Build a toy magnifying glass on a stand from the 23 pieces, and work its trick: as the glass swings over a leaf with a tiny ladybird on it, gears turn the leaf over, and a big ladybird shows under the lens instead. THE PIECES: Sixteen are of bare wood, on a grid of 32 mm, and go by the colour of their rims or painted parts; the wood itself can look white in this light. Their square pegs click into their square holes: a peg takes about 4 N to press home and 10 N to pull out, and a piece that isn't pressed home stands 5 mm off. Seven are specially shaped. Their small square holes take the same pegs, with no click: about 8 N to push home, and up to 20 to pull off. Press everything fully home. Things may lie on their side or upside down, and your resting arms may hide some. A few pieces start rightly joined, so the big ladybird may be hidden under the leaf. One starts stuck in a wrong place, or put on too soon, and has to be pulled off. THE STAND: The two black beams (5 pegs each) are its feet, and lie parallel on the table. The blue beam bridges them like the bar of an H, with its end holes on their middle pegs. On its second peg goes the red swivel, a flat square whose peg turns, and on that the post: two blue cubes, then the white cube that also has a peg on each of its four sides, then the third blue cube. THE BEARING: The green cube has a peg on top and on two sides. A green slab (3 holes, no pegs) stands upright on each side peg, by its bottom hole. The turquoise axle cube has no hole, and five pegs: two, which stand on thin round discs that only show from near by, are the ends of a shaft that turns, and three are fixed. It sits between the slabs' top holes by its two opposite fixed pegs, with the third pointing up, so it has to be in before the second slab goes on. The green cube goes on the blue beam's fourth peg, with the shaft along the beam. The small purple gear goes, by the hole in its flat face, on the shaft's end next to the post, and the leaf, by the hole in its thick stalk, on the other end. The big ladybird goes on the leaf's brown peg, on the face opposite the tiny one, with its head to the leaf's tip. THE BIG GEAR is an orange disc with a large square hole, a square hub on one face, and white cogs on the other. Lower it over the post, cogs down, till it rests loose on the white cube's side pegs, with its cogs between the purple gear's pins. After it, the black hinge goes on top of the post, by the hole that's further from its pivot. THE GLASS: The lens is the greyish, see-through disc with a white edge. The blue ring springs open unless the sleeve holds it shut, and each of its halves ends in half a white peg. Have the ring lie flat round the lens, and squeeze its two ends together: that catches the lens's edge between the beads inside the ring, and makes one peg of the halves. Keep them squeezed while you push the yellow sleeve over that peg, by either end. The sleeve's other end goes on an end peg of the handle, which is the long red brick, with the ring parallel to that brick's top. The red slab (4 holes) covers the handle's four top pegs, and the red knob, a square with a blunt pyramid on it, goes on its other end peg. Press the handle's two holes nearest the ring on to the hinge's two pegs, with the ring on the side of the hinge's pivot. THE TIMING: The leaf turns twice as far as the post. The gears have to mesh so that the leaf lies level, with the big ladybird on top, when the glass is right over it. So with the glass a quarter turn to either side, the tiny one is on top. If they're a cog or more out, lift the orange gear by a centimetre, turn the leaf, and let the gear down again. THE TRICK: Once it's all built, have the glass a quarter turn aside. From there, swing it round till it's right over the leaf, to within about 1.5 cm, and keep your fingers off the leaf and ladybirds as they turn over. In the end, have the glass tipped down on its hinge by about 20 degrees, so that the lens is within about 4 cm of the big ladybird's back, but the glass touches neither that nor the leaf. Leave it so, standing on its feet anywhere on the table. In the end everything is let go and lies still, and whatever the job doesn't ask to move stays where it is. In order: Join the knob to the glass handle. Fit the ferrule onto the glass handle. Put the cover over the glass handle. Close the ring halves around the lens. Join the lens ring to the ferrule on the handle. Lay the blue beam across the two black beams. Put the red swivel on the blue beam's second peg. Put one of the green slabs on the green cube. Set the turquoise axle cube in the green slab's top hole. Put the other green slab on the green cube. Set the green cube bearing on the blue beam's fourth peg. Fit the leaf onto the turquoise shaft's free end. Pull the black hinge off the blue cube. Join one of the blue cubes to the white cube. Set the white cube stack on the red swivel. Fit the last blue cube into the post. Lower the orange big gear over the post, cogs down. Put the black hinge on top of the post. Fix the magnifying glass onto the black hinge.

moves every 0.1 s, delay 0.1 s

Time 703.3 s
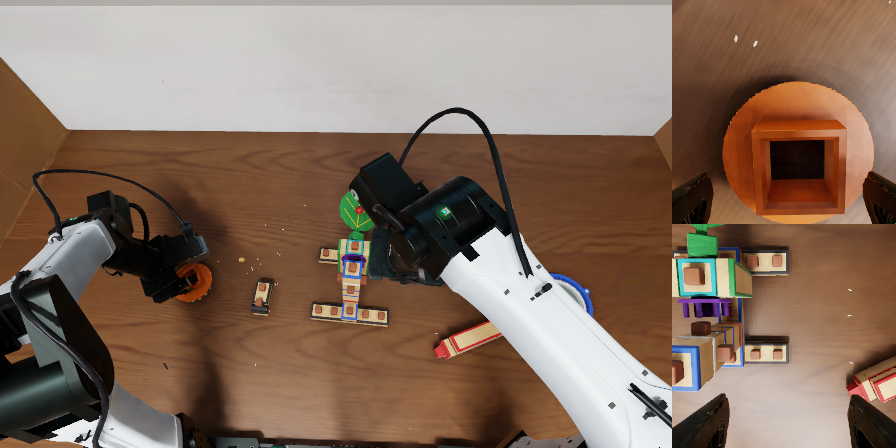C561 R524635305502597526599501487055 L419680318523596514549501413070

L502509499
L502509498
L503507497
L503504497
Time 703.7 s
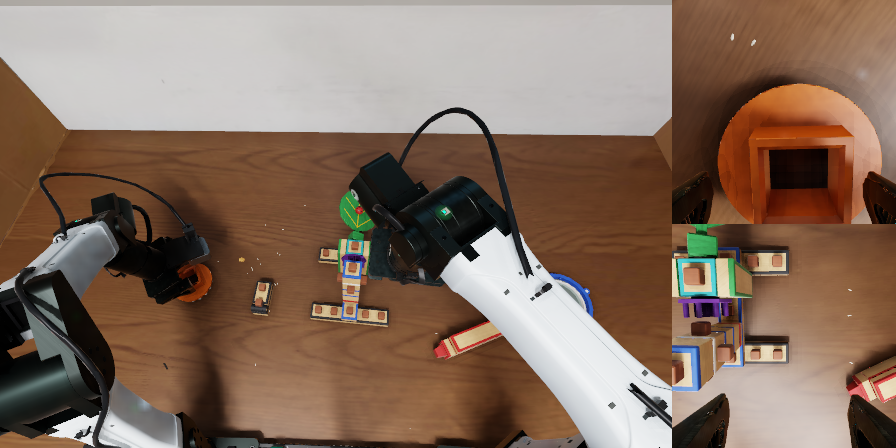C561 R524635305502597526599501487055 L420682318523596514549501413070

L502503498
L502503498
L502502498
L502502498
L502503498
L503503498
L502502498
L502502498
L503502498
L502502498
L502502498
L502502498499498500460
L502502498499498500460
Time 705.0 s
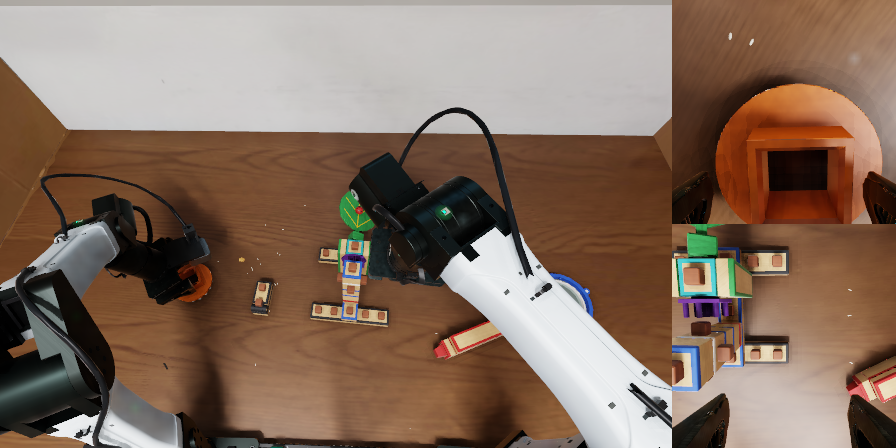C561 R524635305502597526599501487055 L420682318523596514549501413060

L502502498499498499460
L503502498499498499460
L503502498499498499460
L503502498499498499460
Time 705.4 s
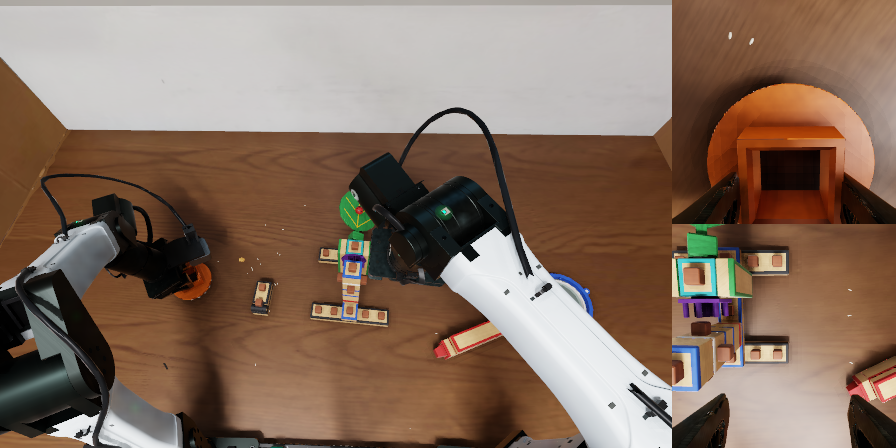C561 R524635305502597526599501487055 L420682318523596514549501413044

L503502498
L503502498
L502502498
L503502498
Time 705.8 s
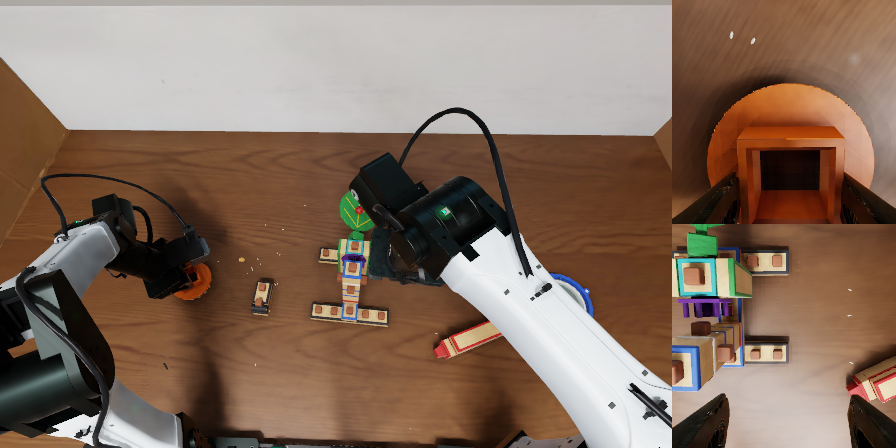C561 R524635305502597526599501487055 L419682318522596514550501414044

L503502498
L503502498
L503502497
L503502497
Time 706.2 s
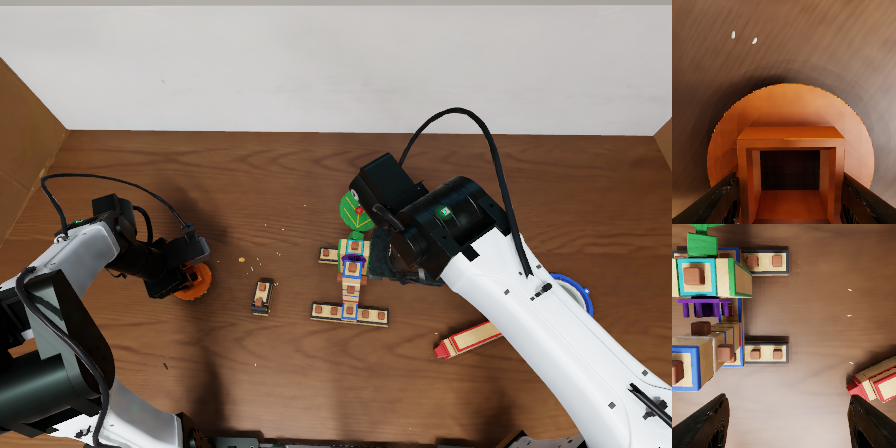C561 R524635305503597526599501487055 L419682318522596514551501414044

L502502497
L503502497
L503502497
L502502497
L502502497
L500486502501500501490
L497470507504500502490
L502457507504498502490
L506445510507497503490
R498502498503498498506 L519435513509492504490
R496503496506496497506 L530432511509488503490
